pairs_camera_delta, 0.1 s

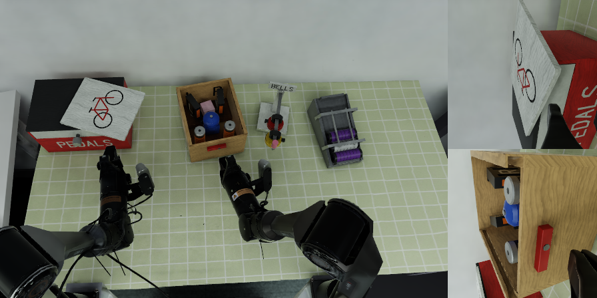R 2 34 897, -32 -60 74, 10 75 65, 0. L -272 15 833, -22 -75 63, 2 64 77, 32. Camera 909, 4 -42 -91

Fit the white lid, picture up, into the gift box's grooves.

R: position x=+0 y=+0 z=+0 | L: position x=-1 y=-1 z=-2 rotation rx=+0.7 ry=-0.5 rz=+0.2 grip=+1
